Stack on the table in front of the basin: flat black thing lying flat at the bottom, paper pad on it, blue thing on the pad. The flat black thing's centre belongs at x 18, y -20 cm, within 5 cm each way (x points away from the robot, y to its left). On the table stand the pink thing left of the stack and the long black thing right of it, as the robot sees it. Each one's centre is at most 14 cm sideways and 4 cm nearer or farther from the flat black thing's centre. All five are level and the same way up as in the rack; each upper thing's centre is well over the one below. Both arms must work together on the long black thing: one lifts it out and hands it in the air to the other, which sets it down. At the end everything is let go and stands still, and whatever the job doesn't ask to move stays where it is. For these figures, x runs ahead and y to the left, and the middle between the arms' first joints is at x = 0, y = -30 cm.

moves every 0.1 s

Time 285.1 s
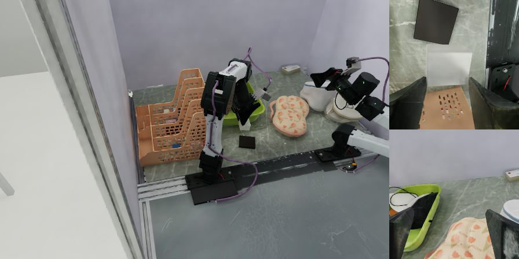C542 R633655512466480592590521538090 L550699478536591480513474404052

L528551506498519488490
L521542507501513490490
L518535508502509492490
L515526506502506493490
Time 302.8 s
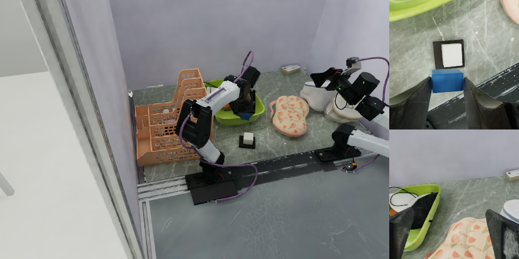C542 R633655512466480592590521538090 L553689480526579555596482480039

L525550510503491496490
L519546512505492496490
L512537514507492496490
L509531515508493496490
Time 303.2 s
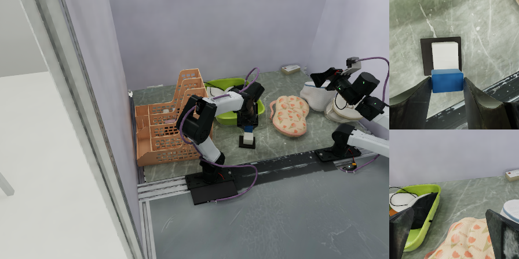C542 R633655512466480592590521538090 L557705478526581553596480482039

L507520515508493497490
L505513515508494497490
L504507514507494498490
L502505512506495499490
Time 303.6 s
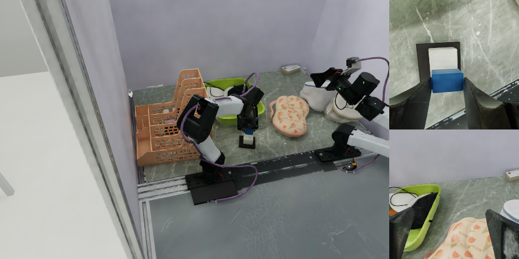C542 R633655512466480592590521538090 L558708480528579555596478483039

L501504510505495500490
L500504509505495501490
L499504508504495501490
L499504508504495501490
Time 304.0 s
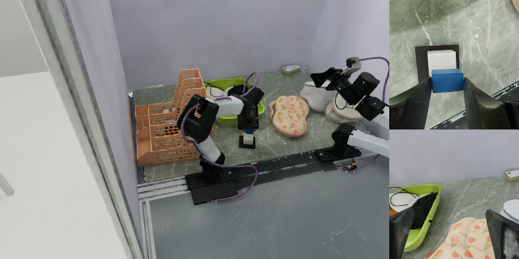C542 R633655512466480592590521538090 L559709481528578557596478483039

L498504507504495501490
L498503505503496501490
L499501504502497500490
L499499503
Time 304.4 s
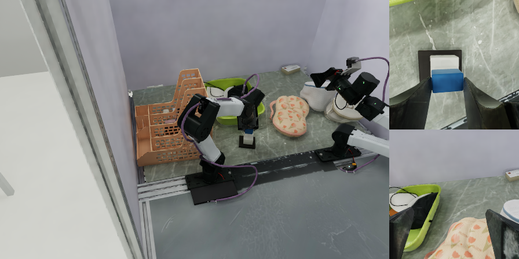C542 R633655512466480592590521538090 L558709482525576560597479486039

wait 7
L500501498
L500501498
L500503499
L498505500
L499508500
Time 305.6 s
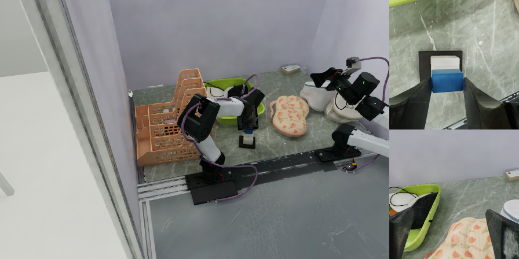C542 R633655512466480592590521538090 L558710482524576560597479487039

L501511501499502500490
L502510503
L503510504
L502507504
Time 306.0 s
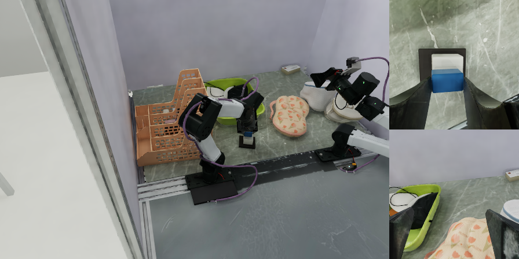C542 R633655512466480592590521538090 L558714481524578558597480487038

L503505504
L502502504
L502500504
L501500503502501499518
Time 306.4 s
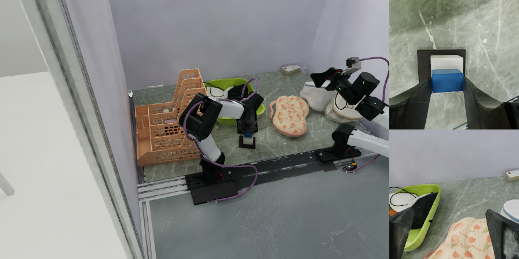C542 R633655512466480592590521538090 L558715482525577559597479487038

L501500503501501500518
L501500503501501500517
L501499503
L501499502
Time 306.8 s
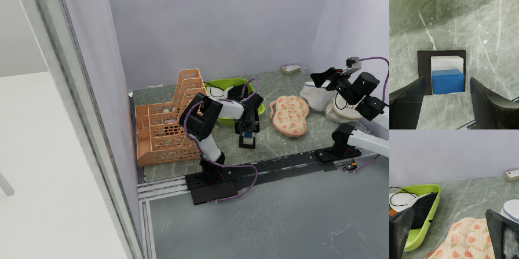C542 R633655512466480592590521538090 L558715482525577559597479486055

L501499501
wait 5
L500494500
L500488500
L500476500
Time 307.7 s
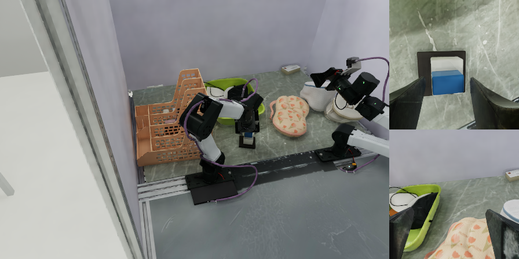C542 R633655512466480592590521538090 L558715482525577559597479486055

L500464501
L495448505501499499500
L488440507501497500500
L473434511500495501500
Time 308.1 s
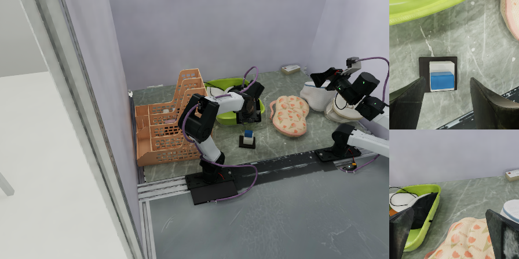C542 R633655512466480592590521538090 L558700486526574562596477487055

L463432512499493502500
L453434512499493502491
L450435510499493502491
L448438507500494501484
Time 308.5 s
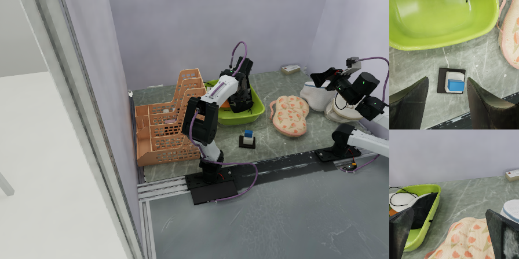C542 R633655512466480592590521538090 L545677495519571568597476498046

L449439506501494501490
L447444506501494501484
L446448506500495501490
L441457507499494501483
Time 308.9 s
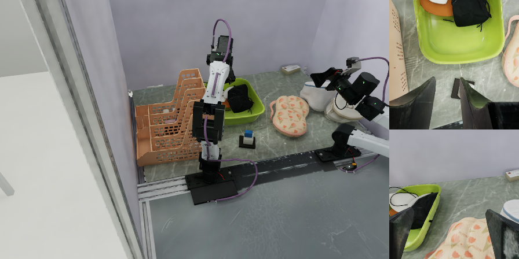C542 R633655512466480592590521538090 L525657501510566574596475510028

L439463507498494500489
L435475506497494499483
L434483506496494498490
L433497503493495497484
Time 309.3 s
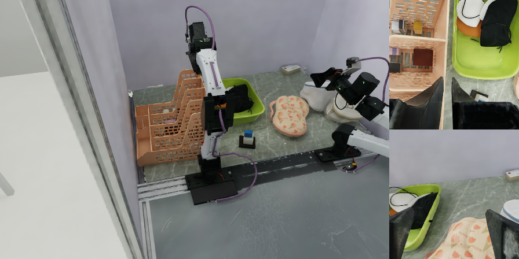C542 R633655512466480592590521538090 L500649506498567574594475525007

L435505502492496495490
L439520499490497491500
L443531497488498488500
L455546495485501484500
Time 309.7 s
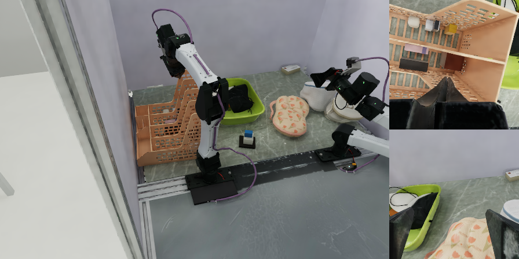C542 R633655512466480592590521538090 L475657507495575566588472539000

L466556495484503480500
L486565493482505477500
L499569492481506475500
L514568490480507474500
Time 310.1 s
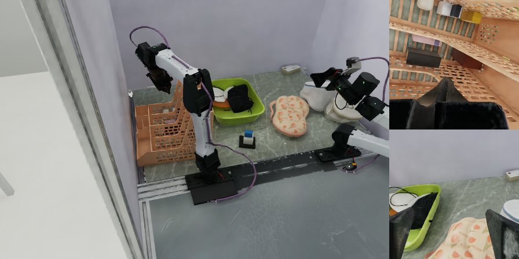C542 R633655512466480592590521538090 L465678506511586550582463544000

L521566488480507474500
L525557488482506476500
L527547488485506479500
L525534490488505482500
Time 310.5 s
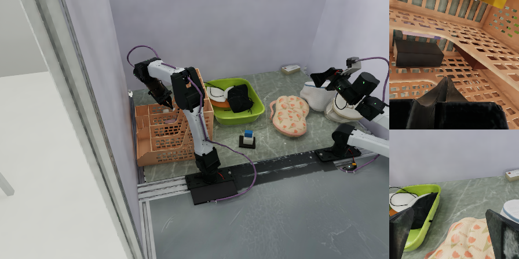C542 R633655512466480592590521538090 L468698505530589534576456548000

L524527491490504485500
L520517492492503487500
L519511492494502489500
L517503494496502491500
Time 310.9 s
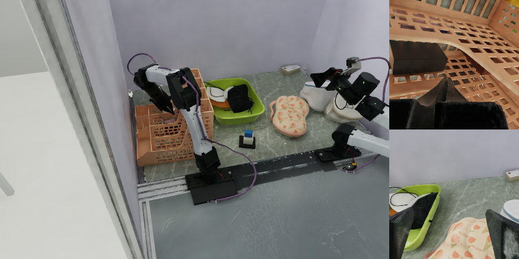C542 R633655512466480592590521538090 L469705504536589528574454550000

L517499494497501492500
L516498495497501493500
L516498494497501493500
L516497495497501493500
L516497495497501493500
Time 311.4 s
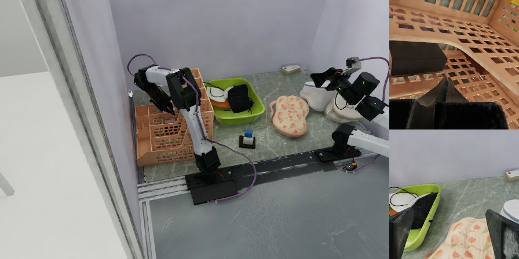C542 R633655512466480592590521538090 L470705503538588528573453550000

L515497495497501493500
L512498496498501495500
L508499497498501496500
L503500498
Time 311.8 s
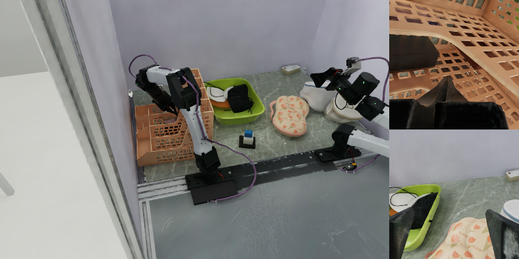C542 R633655512466480592590521538090 L473705502543587526571450550000

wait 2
L497499501
L497498502
L497498502
L497498502
L497498502
L498498502
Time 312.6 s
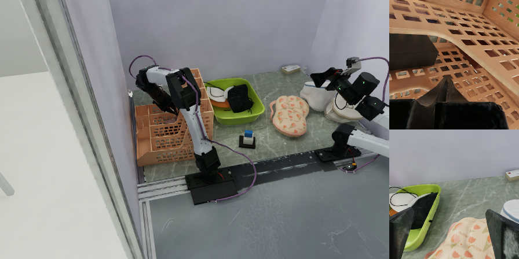C542 R633655512466480592590521538090 L474705502544586525571450550000

L498499501
L498499501
hold
L500502501500499502500
L501504500
